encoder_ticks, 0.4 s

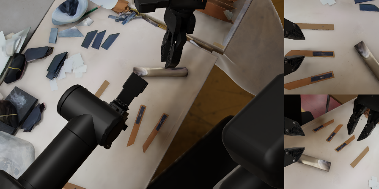R joints -86 -41 104 -93 -76 51 42, 362 -64 107, -36 51 -78, 80 -25 -54, 26. L joints -71 48 -92 -123 75 75 21, 348 146 50, 22 -9 -97, -94 -30 -19, 36. Camera 147 192 1205, 16 -13 -98, -62 -79 0
1073,1584,3232,985,1188,2627,2526,26,1243,2590,1001,647,2899,2901,2281,36

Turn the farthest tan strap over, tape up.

1073,1584,3232,985,1188,2627,2526,27,1143,2510,917,801,2813,2883,2052,40
